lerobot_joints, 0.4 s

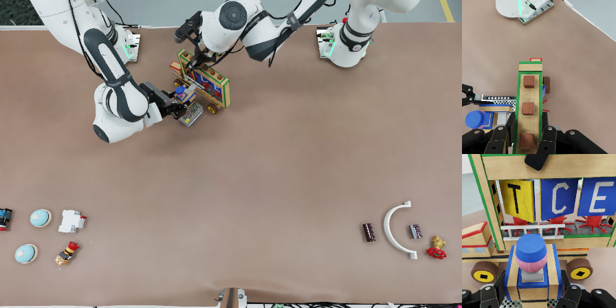R joints 24 22 0 -129 55 104 -154, 282 -178 107, -66 57 -49, 65 76 1, 64. L joints -29 20 -40 -113 -20 140 78, 209 -110 226, -30 -39 -87, -78 63 -1, 32. Camera 861 37 1038, -35 -2 -94, -1 100 -2
{"right_j1.pos": 24.1, "right_j2.pos": 21.7, "right_j3.pos": -0.5, "right_j4.pos": -129.5, "right_j5.pos": 55.5, "right_j6.pos": 104.1, "right_j7.pos": -154.1, "right_grip.pos": 73, "left_j1.pos": -29.4, "left_j2.pos": 20.0, "left_j3.pos": -39.6, "left_j4.pos": -112.5, "left_j5.pos": -20.0, "left_j6.pos": 140.2, "left_j7.pos": 77.6, "left_grip.pos": 37}

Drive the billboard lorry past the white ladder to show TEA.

{"right_j1.pos": 24.3, "right_j2.pos": 20.9, "right_j3.pos": -0.7, "right_j4.pos": -130.5, "right_j5.pos": 55.7, "right_j6.pos": 105.4, "right_j7.pos": -153.6, "right_grip.pos": 27, "left_j1.pos": -33.3, "left_j2.pos": 23.1, "left_j3.pos": -39.1, "left_j4.pos": -109.3, "left_j5.pos": -16.6, "left_j6.pos": 141.1, "left_j7.pos": 72.9, "left_grip.pos": 0}
